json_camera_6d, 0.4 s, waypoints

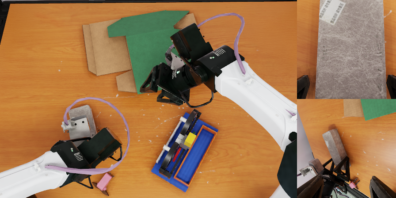R 9 -15 762, -66 30 69, 74 41 53, 56. L -180 135 846, -16 -10 98, 95 -29 12, 92. Camera 850, -2 -40 -92
{"right": {"position": [0.009, -0.015, 0.762], "rotation": [0.129, -0.863, 0.489, 0.744, 0.410, 0.527], "gripper": 0.056}, "left": {"position": [-0.180, 0.135, 0.846], "rotation": [-0.274, -0.951, -0.142, 0.949, -0.291, 0.123], "gripper": 0.092}}

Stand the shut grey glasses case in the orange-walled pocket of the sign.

{"right": {"position": [0.010, -0.014, 0.762], "rotation": [0.131, -0.863, 0.488, 0.743, 0.411, 0.528], "gripper": 0.057}, "left": {"position": [-0.177, 0.135, 0.852], "rotation": [-0.259, -0.958, -0.119, 0.956, -0.272, 0.107], "gripper": 0.093}}
